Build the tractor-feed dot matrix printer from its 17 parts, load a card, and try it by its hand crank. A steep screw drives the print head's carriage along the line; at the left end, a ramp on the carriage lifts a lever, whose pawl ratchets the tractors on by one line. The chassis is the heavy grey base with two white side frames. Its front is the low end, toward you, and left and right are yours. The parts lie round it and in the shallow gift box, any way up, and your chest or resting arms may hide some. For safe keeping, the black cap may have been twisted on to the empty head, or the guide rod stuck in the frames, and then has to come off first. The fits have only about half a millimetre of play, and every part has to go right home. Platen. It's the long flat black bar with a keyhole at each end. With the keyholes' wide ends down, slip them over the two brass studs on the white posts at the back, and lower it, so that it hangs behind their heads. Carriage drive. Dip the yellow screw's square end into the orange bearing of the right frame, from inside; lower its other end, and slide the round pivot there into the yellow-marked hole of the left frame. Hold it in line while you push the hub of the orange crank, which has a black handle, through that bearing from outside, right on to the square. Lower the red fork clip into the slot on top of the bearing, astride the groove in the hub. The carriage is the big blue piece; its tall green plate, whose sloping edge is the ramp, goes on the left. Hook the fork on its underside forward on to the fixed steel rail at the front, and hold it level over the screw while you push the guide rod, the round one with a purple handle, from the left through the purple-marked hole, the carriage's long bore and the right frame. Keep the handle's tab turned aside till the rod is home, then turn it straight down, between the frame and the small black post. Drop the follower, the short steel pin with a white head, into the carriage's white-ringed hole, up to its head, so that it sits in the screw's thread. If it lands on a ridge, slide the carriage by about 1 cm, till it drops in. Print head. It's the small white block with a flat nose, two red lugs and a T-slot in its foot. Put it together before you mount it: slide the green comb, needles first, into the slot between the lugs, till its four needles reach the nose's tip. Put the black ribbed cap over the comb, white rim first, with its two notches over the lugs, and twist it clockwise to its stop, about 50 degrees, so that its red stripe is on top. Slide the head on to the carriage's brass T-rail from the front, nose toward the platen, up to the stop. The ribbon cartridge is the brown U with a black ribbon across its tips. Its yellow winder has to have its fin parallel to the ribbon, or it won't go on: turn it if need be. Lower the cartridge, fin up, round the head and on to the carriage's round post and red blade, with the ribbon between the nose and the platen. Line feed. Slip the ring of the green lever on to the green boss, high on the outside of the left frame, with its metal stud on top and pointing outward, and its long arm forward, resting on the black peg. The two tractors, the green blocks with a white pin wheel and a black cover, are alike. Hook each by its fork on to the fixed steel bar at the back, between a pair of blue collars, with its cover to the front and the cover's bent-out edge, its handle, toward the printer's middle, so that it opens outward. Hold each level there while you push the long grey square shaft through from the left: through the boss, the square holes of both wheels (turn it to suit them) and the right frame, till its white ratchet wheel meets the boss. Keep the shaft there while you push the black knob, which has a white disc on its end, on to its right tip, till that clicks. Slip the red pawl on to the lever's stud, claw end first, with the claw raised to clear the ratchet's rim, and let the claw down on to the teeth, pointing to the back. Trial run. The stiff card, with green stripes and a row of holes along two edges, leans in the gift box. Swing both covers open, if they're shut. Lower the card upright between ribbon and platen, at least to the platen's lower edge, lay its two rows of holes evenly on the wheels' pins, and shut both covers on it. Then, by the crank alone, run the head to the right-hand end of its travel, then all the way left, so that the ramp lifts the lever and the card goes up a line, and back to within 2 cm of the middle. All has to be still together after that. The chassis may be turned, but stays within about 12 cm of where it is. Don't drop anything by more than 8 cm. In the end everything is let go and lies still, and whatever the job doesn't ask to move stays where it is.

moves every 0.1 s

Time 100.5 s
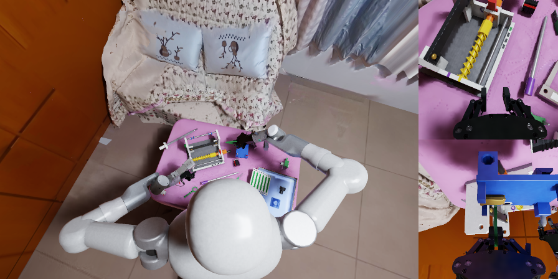C568 R528776357430571509484498401004e614691293 L470788320552573545562504421026e379706247

R475493496500493500497 L506505489499506501500
R471492495501492500497 L508507484498509501500
R462490492501490501497 L510510481498511501500
R475493496501494501497 L506506490499507501500
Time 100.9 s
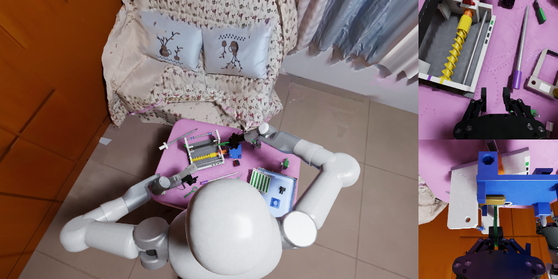C568 R516773354430571501496497400004e608690299 L473792314556575536551503414026e380706248

R476494496500494500497 L505505489499507501500
R470494495500493500497 L507506485499510502500
R461491493501491501497 L508508481498511501500
R475493496501494501497 L505505489499507501500e501505499
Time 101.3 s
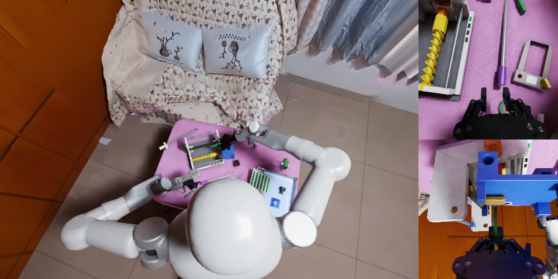C568 R504772352430571494505497400004e601691304 L476794307558577527539502408026e380707248

R476496497501494500497 L503504493499505501500e501505498
R470498496501493500497 L505504490498505500500
R461498493500491501497 L505505489499506500500
R475499496500495501497 L502503493499504500500
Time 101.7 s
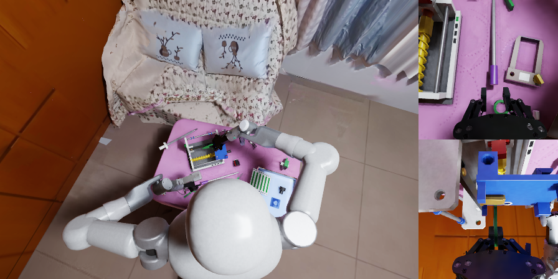C568 R493772350431571488515497401004e592692309 L477796304560577521532501405026e381708248

R476504499501496501497 L501501497
R475508500501495501497 L500500501
R472508497501494501497
R478507499501496500497
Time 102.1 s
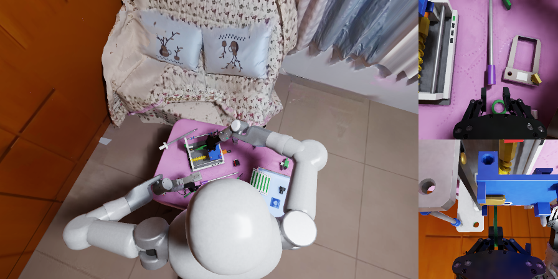C568 R485775350431571485520499402004e585694311 L477796303560577520531500405026e381709249

R485504499501497501497
R488503499
R490504500500498501497
R490503500
